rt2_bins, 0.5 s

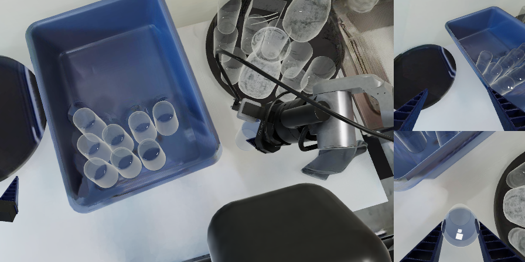R 333 -137 105, 26 39 -88, 83 -56 0, 52. L 339 422 268, 77 -29 -58, -36 -93 -2, 103. Camera 130 58 1013, 25 -7 -97, -26 -97 0

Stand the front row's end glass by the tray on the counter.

0 128 127 124 128 128 128 148 128 128 128 128 128 128 0
